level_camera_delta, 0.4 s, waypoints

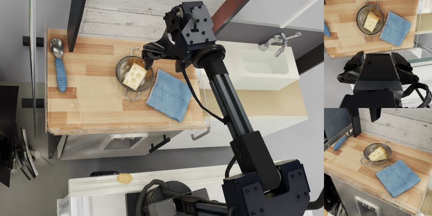R 187 501 284, 10 99 -2, 99 -10 4, 56. Camera 700, 32 88 34, 94 -34 0

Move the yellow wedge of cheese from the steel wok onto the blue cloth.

R496529524498516499494
